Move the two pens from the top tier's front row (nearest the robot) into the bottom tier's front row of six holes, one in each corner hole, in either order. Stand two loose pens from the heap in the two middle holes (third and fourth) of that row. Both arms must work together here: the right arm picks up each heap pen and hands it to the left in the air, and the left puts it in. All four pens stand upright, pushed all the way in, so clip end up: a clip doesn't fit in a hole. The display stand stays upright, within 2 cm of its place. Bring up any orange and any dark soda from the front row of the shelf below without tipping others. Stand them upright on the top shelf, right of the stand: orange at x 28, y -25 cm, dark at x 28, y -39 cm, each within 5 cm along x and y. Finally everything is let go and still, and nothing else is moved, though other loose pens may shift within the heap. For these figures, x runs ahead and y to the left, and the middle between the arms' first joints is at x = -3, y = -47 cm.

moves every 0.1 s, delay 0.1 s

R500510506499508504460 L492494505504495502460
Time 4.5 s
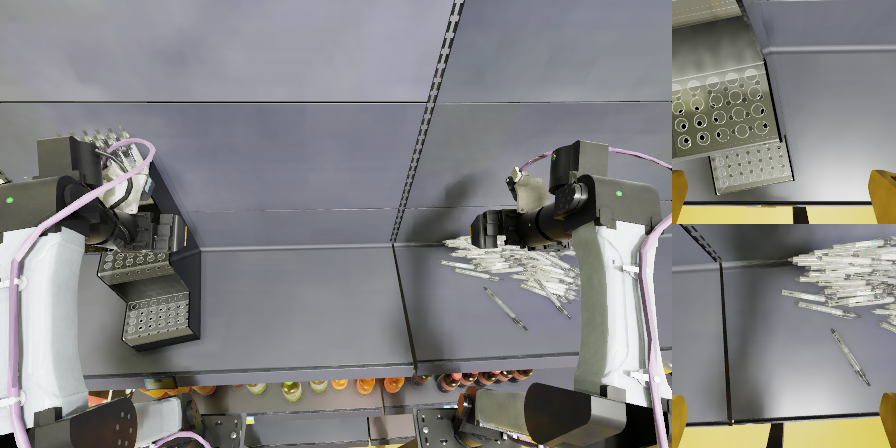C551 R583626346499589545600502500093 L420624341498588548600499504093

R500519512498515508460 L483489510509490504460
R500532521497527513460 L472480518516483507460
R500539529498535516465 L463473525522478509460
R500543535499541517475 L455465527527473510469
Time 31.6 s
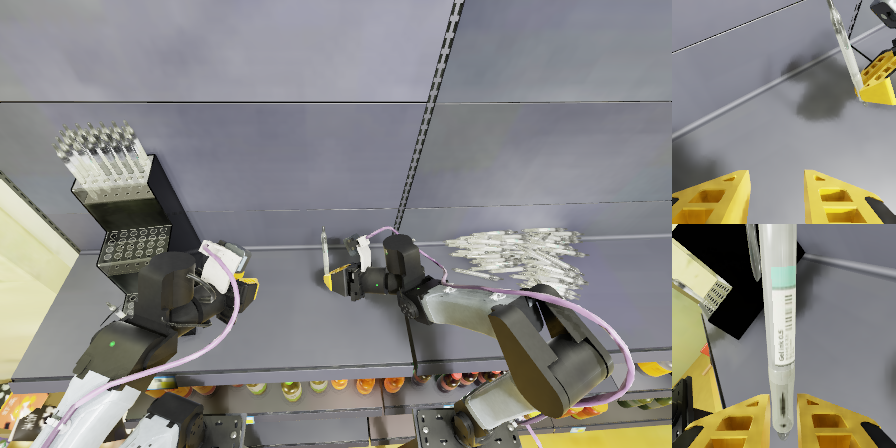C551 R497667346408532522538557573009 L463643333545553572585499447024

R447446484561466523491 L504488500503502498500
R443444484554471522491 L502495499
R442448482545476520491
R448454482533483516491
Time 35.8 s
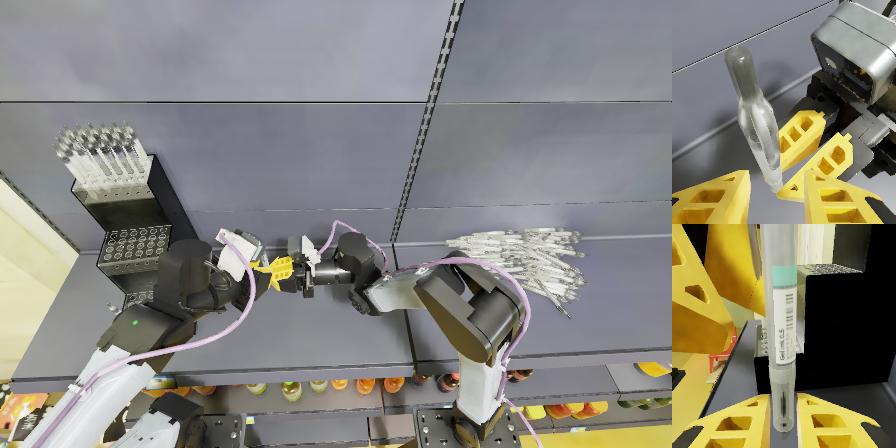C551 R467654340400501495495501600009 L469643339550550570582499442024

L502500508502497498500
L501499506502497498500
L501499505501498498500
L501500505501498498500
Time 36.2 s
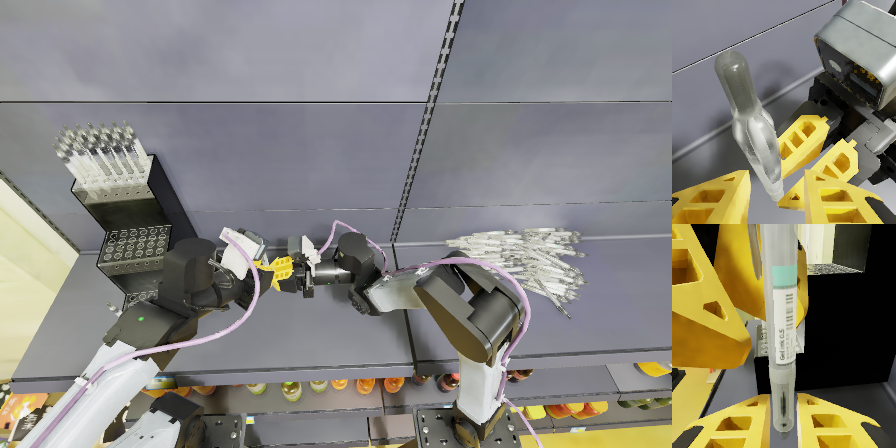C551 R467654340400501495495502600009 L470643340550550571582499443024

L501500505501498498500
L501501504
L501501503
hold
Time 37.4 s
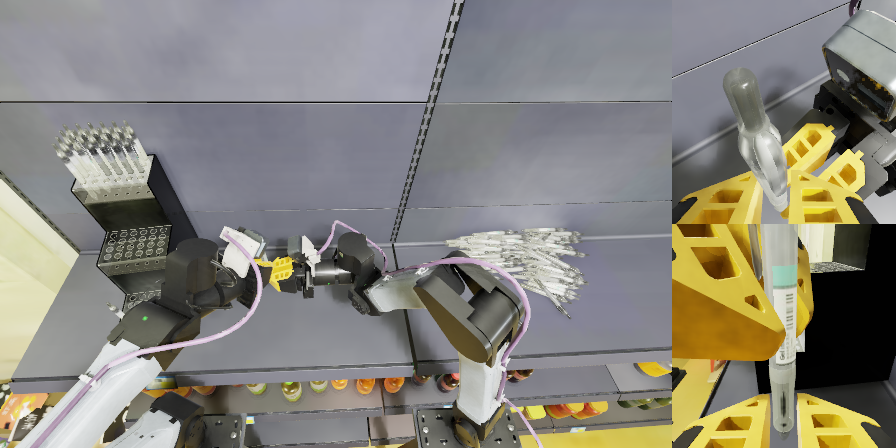C551 R467654340400502495495502600009 L470644342549549572583499445011

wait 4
R500499500501500501514
R500499500501500501511
R500499500501500501509
hold
hold
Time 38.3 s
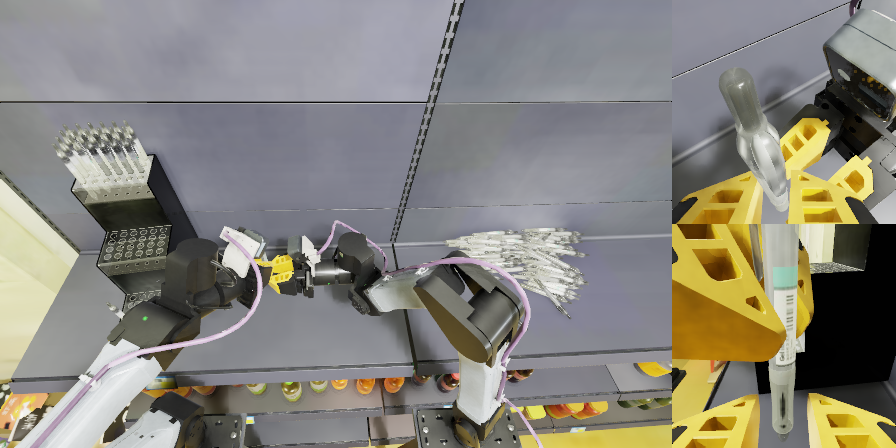C551 R467654340400501495495502600020 L470644342549549573583499445011

hold
hold
hold
R512502500
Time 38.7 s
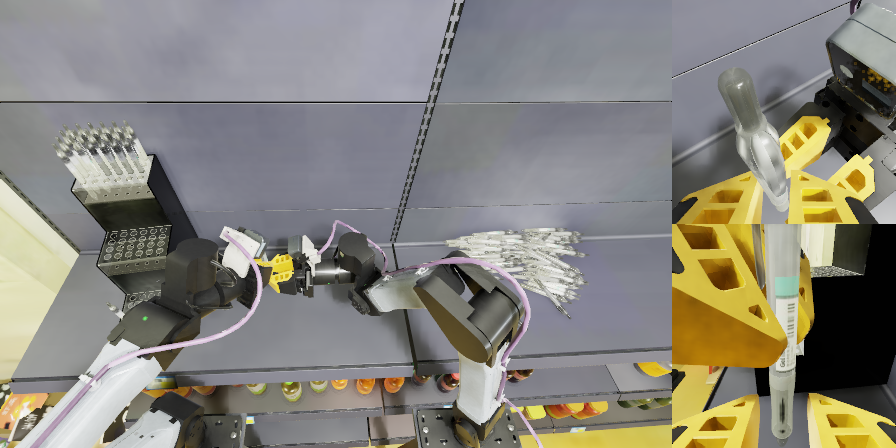C551 R467653340400500495495501600020 L470644342549549572583499445010

R524503501
R543502502
R558493505
R569486508494506500500 L491500489500498500491
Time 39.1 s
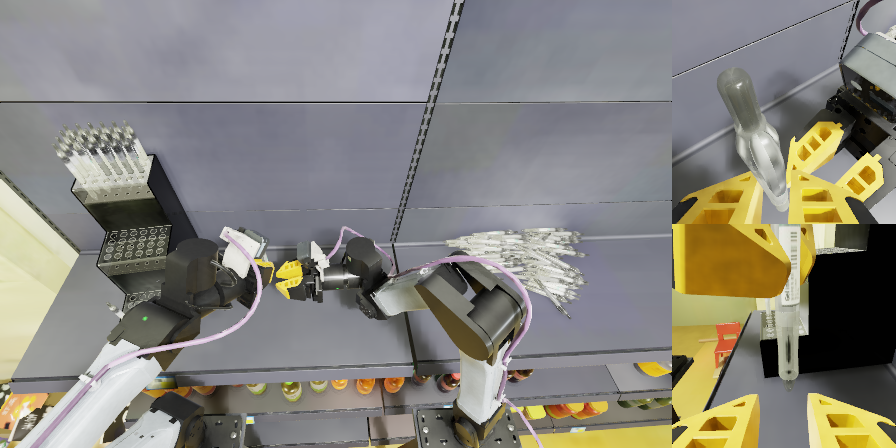C551 R475659340400504495496506600020 L470644342549549572583498444010

R571483508487511499500 L482500478500496500491
R562489508477517497500 L464504472501490500491
R554500510467521495500 L449513472499483501491
R548511512459525495500 L434525479496474501491
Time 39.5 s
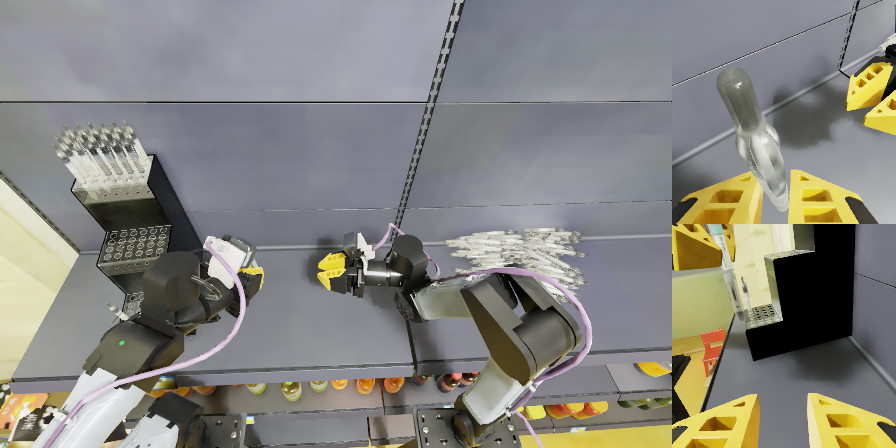C551 R496655344401505509510517598020 L464639335547543577585500448010

R548518516455529494500 L428530483494469502491
R550521519454533495500 L425532488494464501491
R552522520454534496500 L426532489494463501491
R554524519453536497500 L428529492495463500491
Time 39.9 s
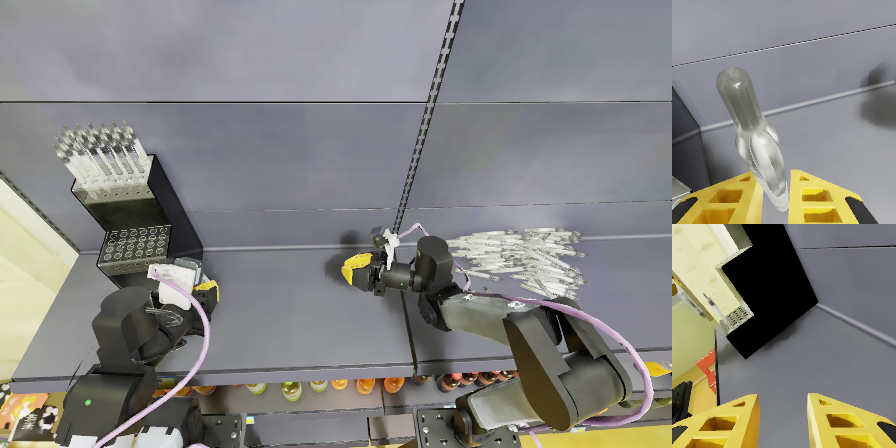C551 R510657348406516530534549580020 L441643329519541589598500479010

R555526517453537497500 L427527494496462500491
R556527515454537498500 L426526497498464500491
R556524515455538499500 L424524499499464501491
R557518516458539500500 L432520502502470502491
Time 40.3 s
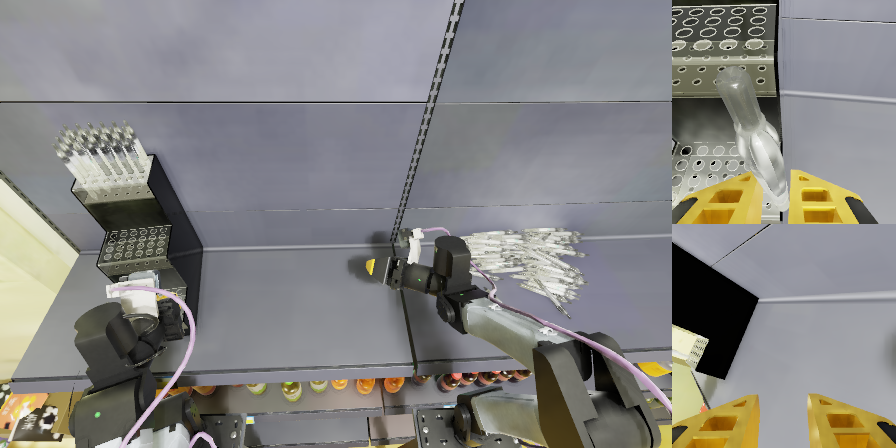C551 R525664354421536550557573537020 L418652326481545587598499521010

R557513516460540500500 L442518506503477503491
R559512514462540501500 L461519506504485504491
R559513512463541501500 L476518505504491504491
R560516510462542500500 L486508504505495505491
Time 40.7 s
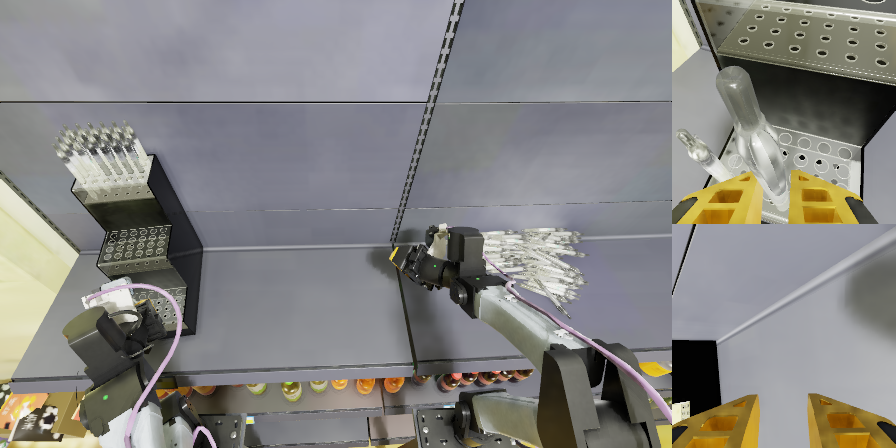C551 R541668361441556559561578486020 L403661326464547580591499541010

R560520508461542500500 L489499503505496505491
R562522506461543500500 L490494502504496504491
R564521504462544499500 L490495501503495503491
R564520502463544498500 L490497500502495503491
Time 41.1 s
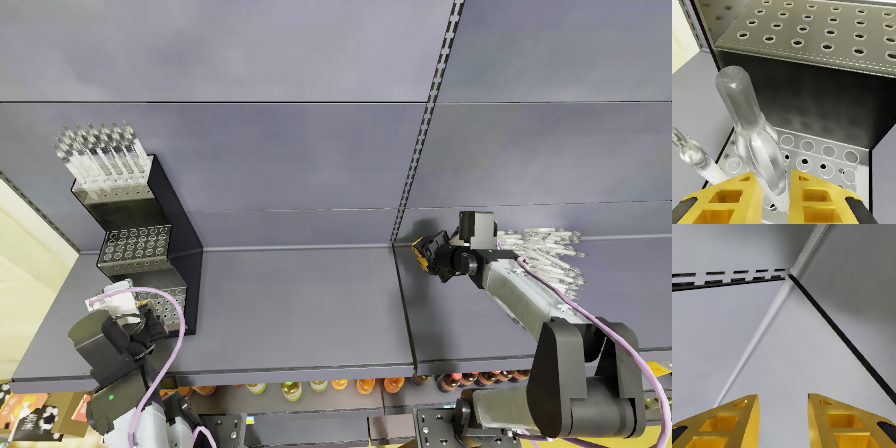C551 R557672367463575555545566440020 L403663327463545581591499542010

R564519501464544497500 L490498500502495503491
R565519498464545496500 L492499500501496502491
R566518496464545494500 L494501499501497501491
R561526492466541493500 L496501499
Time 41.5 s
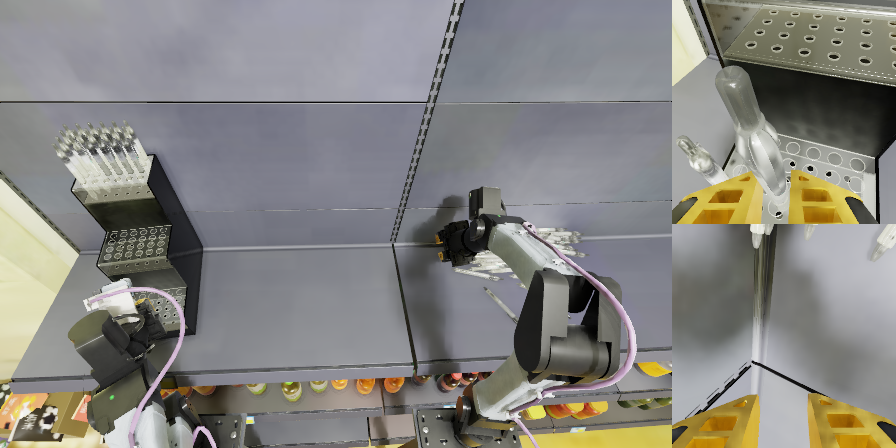C551 R574677375485590541514543411020 L401661327460542581590501543010

R555533487469536493500 L498502499
R538537480475525494500
R524536476481516496500
R514520478488509496500
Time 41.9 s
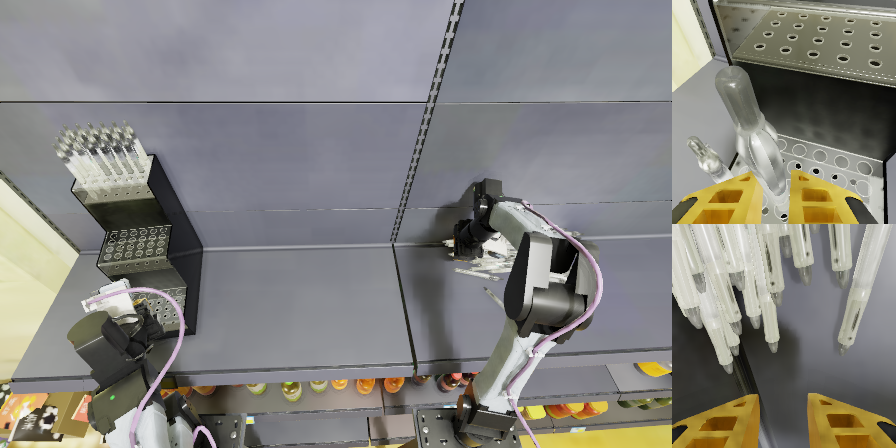C551 R588688378499597522486522403020 L400662327459542581589501545010

R510508481491506497500
R509504483492504497500
R508503484493504498500
R508503484493503498500
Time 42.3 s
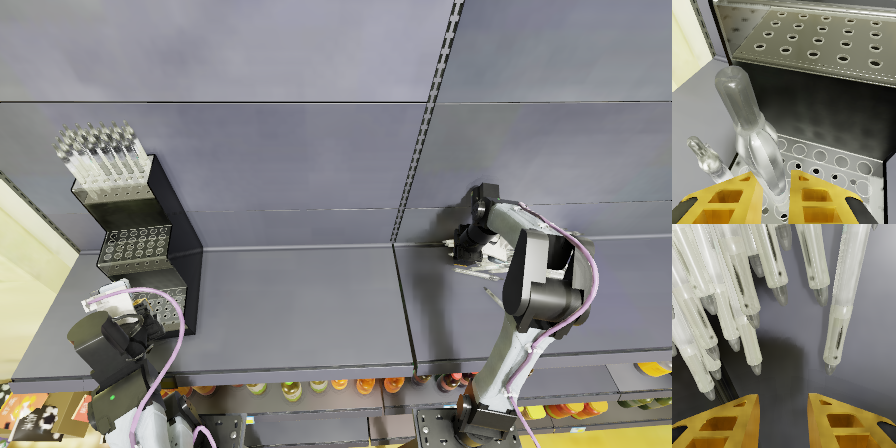C551 R589691377500598519483519403020 L400662327459542581589501545010

R508503484493503498500
R507503485493502498500
R504503486494502499500
R501502489495501500500
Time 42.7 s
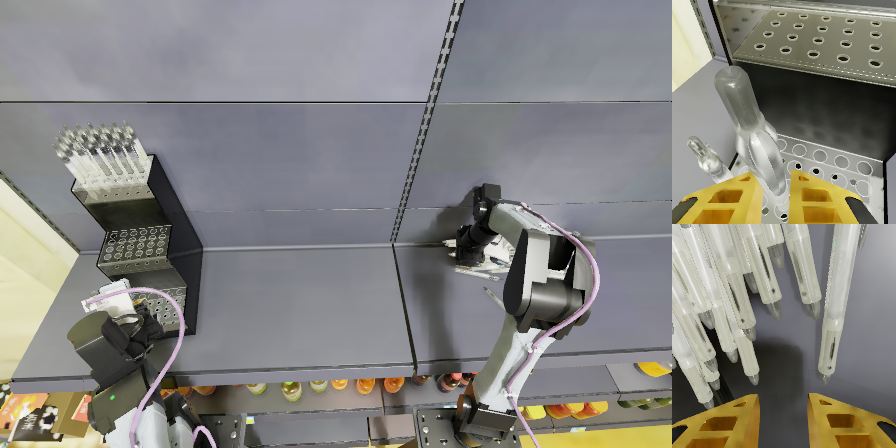C551 R591691376503598517481517403020 L400662327459542581589501545010

R500502493497500500500
R499501496
R499501498
hold
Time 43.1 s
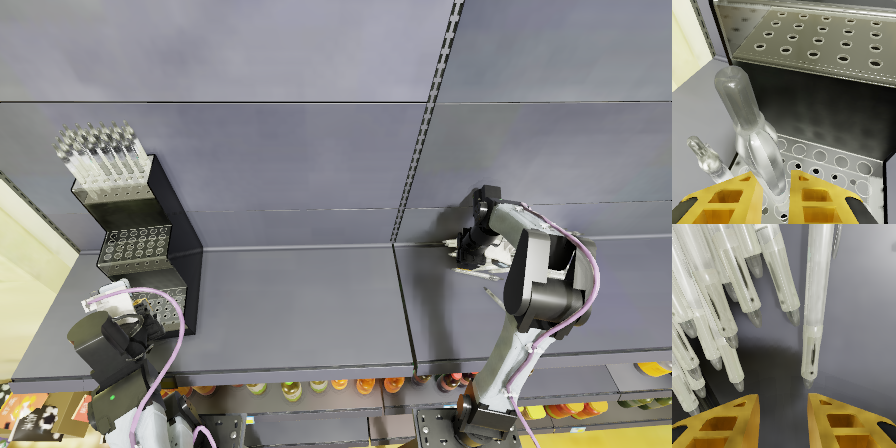C551 R591691374503599514480514403020 L400662327459542581589501545010

hold
hold
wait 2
R502506498498502500506
R504512496496504500506
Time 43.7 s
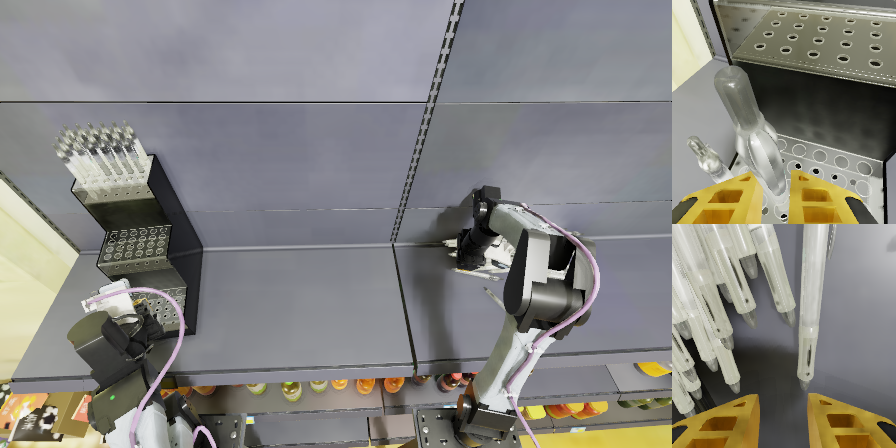C551 R591692373503599513480514403021 L400662327459542581589501545010

R505512496496504500500
R504515495495503501500
R502514496496502501500
R501513496496501501500
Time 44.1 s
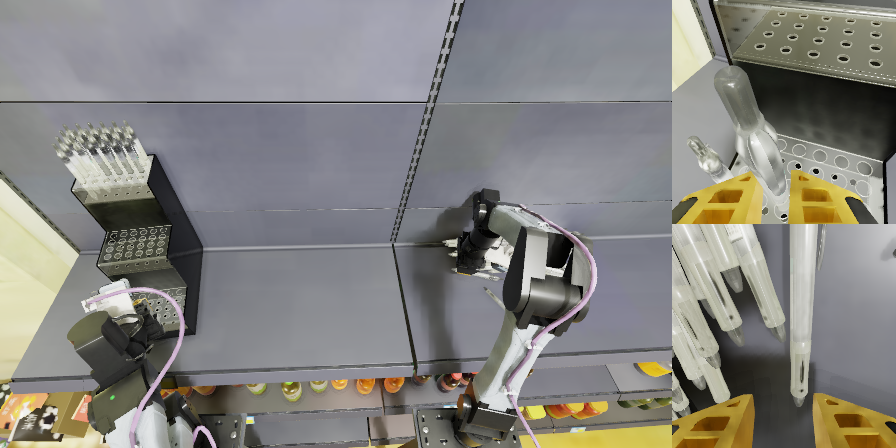C551 R592695372503599510478510403025 L400662327459542581589501545010

R500512497496501501500
R500512497496501501500
R500511497496501501500
R500511497497501501500
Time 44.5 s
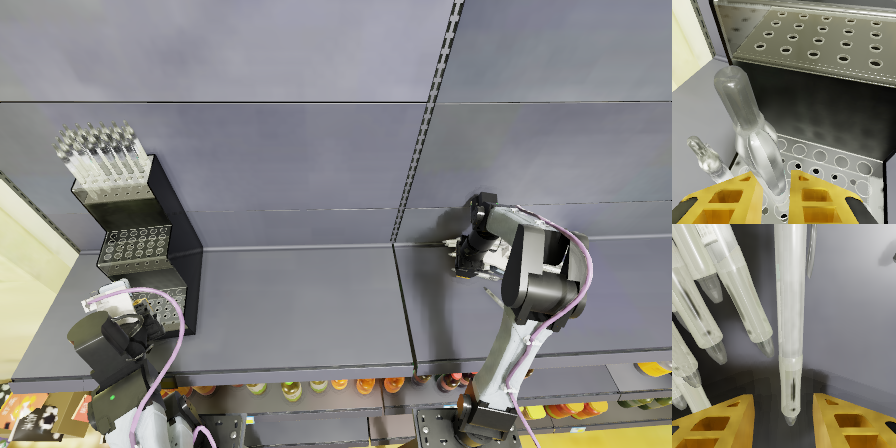C551 R592698371503600506478507403025 L400662327459542581589501545010

R500508498
R500506498
R500505499
R500504499
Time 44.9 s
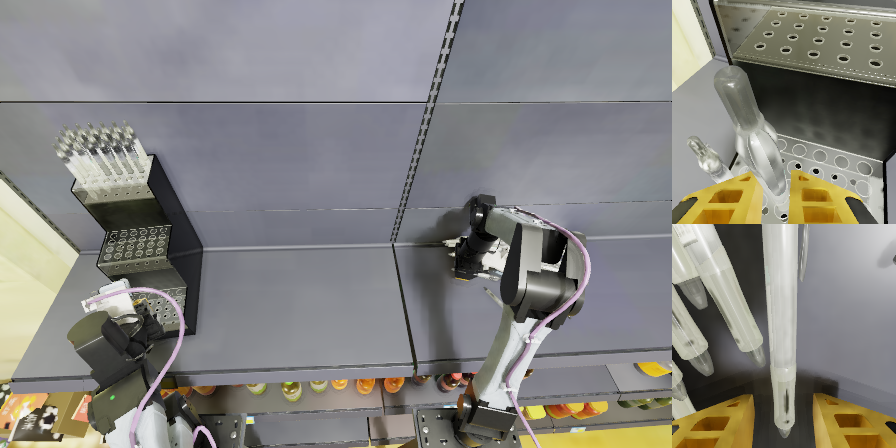C551 R592700371502600505478505403025 L400662327459542581589501545010

R500503500
R500504500
R500503500
R501503501
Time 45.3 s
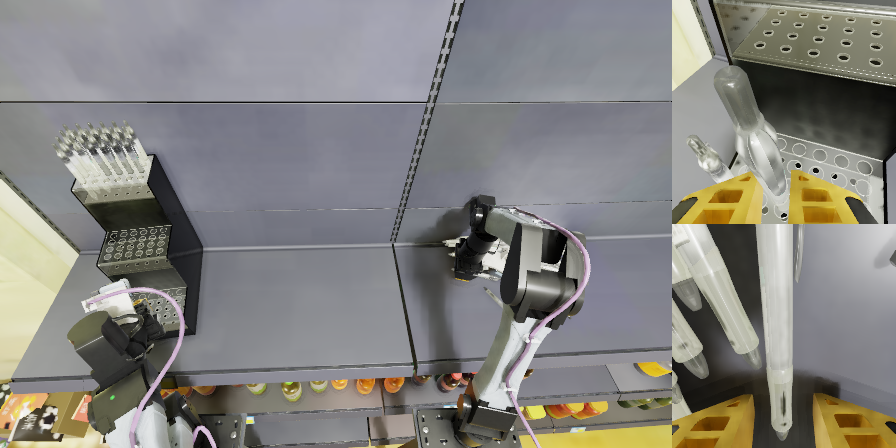C551 R592700370502600504477505403025 L400662327459542581589501545010

R500503501
R500503501499500500474
R501502501499500500474
R501502502500500500490
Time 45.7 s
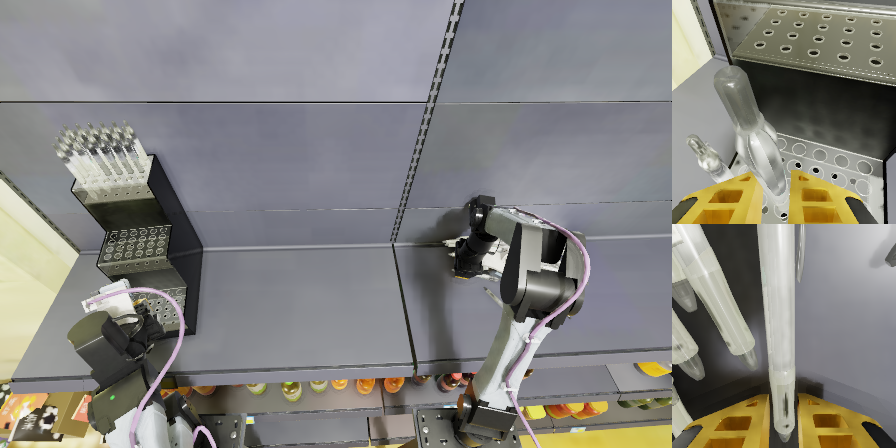C551 R592700370502600504477504403010 L400662327459542581589501545010

R501502502500500500491
R501502502500500500491
R501502502500500500491
R501502502
R501502502
R501502502
R501502502
R500502502
R501502502
R501502502
R501502502
R500502502 L500503500498500499491
R501502502 L501506500497500498491
R501502502 L501509499496500497491
R501502502 L501508499496500498491
R501502502 L501508500497500497491
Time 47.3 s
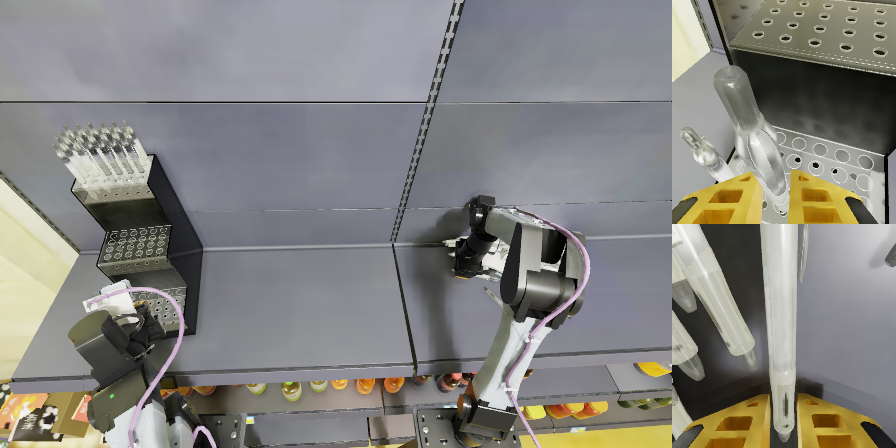C551 R592700370502600504477504403009 L400664327460545580589500545010

R501502502 L501508501496500497491
R501502502 L500510501496500497491
R501502502 L500510501496500497491
R500502502 L501510501497501498491
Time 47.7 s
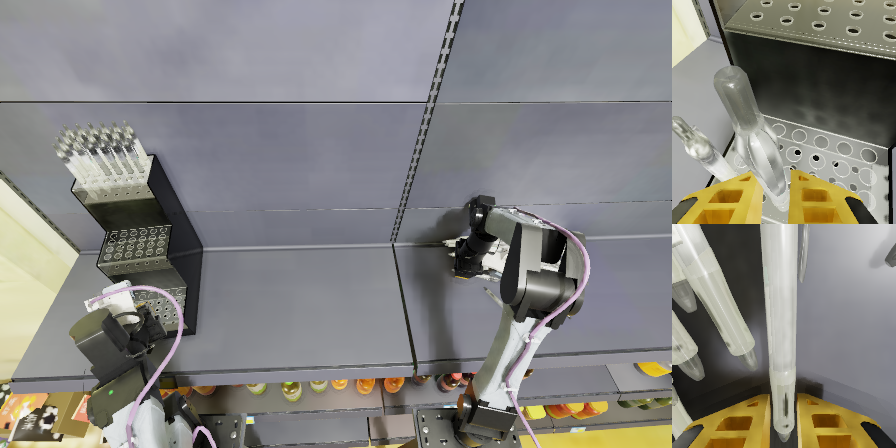C551 R592700370502600504477504403009 L400666327461548578589500545010

R501502502 L502512501497501499491
R501502502 L502514500496501499491
R501502502 L502517500496501500491
R501502502 L502520500496501500491
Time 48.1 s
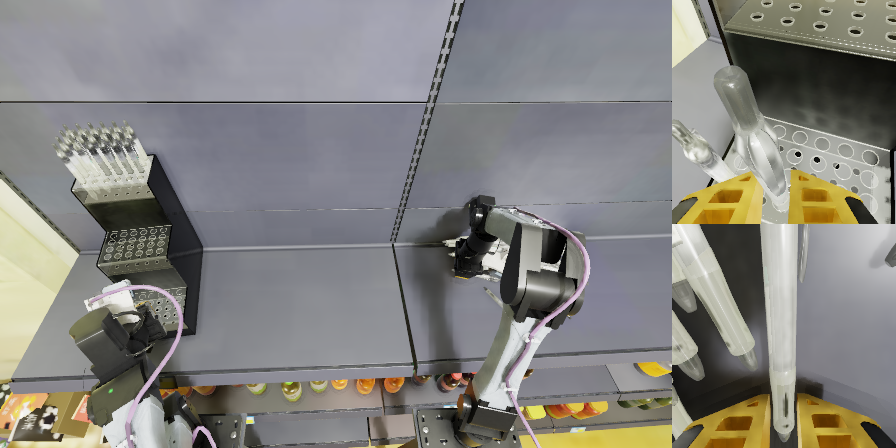C551 R592700370502600503477504403009 L400666327460548578589500545010

R501502502 L502521499495501500491
R501502502 L502519500496501500491
R501502502 L502516500496501500491
R501502502 L502515500497501501491
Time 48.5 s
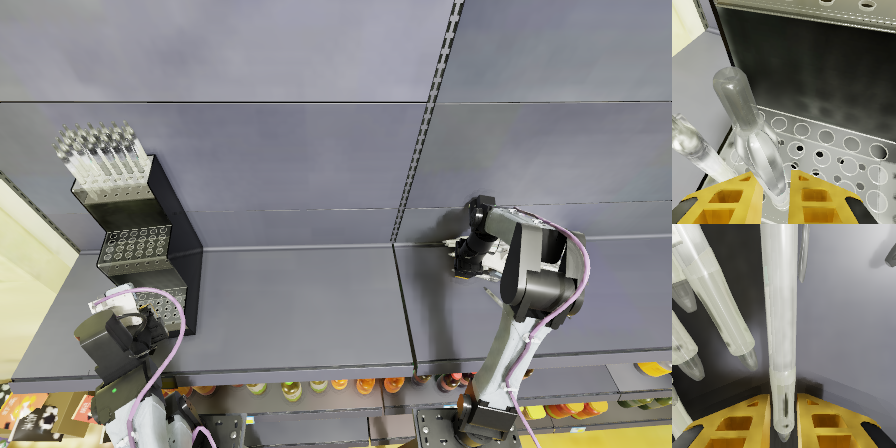C551 R592700370502600503477504403009 L400670327460549577589500546010

R501502502 L502515500
R501502502 L502515500
R501502502 L501514500
R501502502 L501513500
